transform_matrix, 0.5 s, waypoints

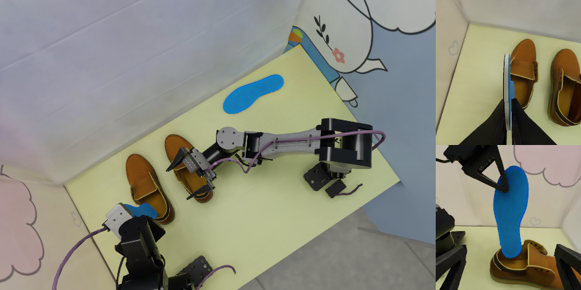R 243 114 223, 0 100 -6, 100 0 -3, 89. L 231 262 259, 59 5 -81, 12 -99 2, 4. Camera 160 53 1051, 13 -10 -99, -60 -80 0
right matrix: 0.029 1.000 -0.003 0.243 0.061 0.001 0.998 0.114 0.998 -0.029 -0.061 0.223; gripper: 0.089
left matrix: 0.803 0.116 0.585 0.231 0.107 -0.993 0.051 0.262 0.587 0.022 -0.809 0.259; gripper: 0.004

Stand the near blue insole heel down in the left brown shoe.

right matrix: 0.029 1.000 -0.003 0.243 0.060 0.001 0.998 0.114 0.998 -0.029 -0.060 0.223
left matrix: 0.791 0.108 0.602 0.236 0.114 -0.993 0.027 0.266 0.601 0.047 -0.798 0.236; gripper: 0.000
